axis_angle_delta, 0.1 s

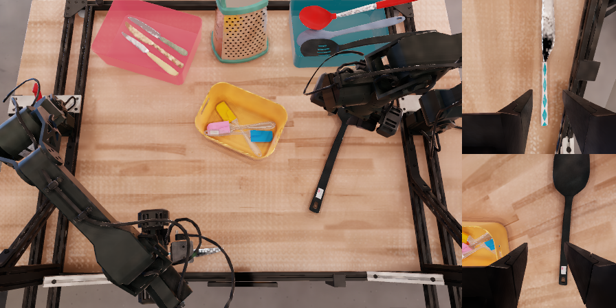R -30 -214 150, 7 12 -99, -40 -91 -14, 39. L -318 180 63, 0 1 -100, -100 -8 0, 31. Camera -300 27 831, 27 0 -96, 0 -100 0

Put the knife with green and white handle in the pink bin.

right gripper: 4.0
left position: -0.1 0.0 -1.4; rotation: -0.84 0.43 0.33 0.4; gripper: 3.0
